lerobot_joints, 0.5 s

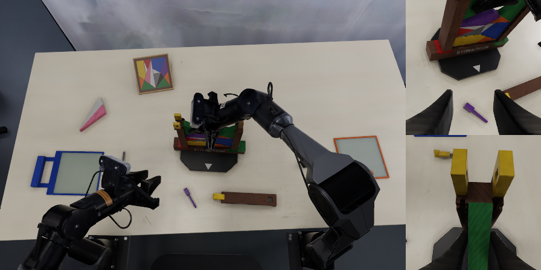R joints 31 107 -79 45 50 -79, 322 29 179, 7 65 -76, 100 -9 1, 16. L joints -19 42 -28 -32 39 15, 172 139 219, 53 -55 -64, -46 -83 33, 34. Camera 7 6 907, 37 0 -93, -3 -100 -1
{"right_j1.pos": 31.2, "right_j2.pos": 106.9, "right_j3.pos": -79.3, "right_j4.pos": 45.3, "right_j5.pos": 50.0, "right_j6.pos": -79.4, "right_grip.pos": 16, "left_j1.pos": -19.3, "left_j2.pos": 41.7, "left_j3.pos": -28.1, "left_j4.pos": -32.2, "left_j5.pos": 38.8, "left_j6.pos": 14.6, "left_grip.pos": 34}

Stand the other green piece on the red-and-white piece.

{"right_j1.pos": 31.2, "right_j2.pos": 107.8, "right_j3.pos": -78.8, "right_j4.pos": 45.6, "right_j5.pos": 49.6, "right_j6.pos": -79.9, "right_grip.pos": 0, "left_j1.pos": -19.3, "left_j2.pos": 41.7, "left_j3.pos": -28.1, "left_j4.pos": -32.2, "left_j5.pos": 38.8, "left_j6.pos": 14.6, "left_grip.pos": 35}
